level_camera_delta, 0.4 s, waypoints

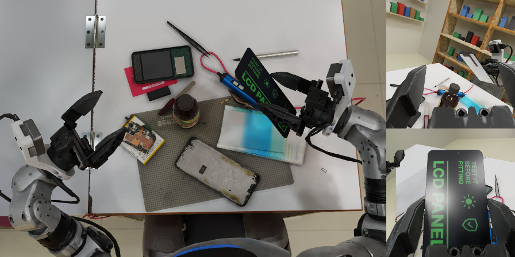R 132 743 239, -91 5 41, 40 41 82, 72. L -133 682 183, 74 -27 62, 52 -37 -77, 84. Camera 905, 0 97 23, 100 0 0

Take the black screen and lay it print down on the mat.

R423430516515482565487 L570493555514534471500
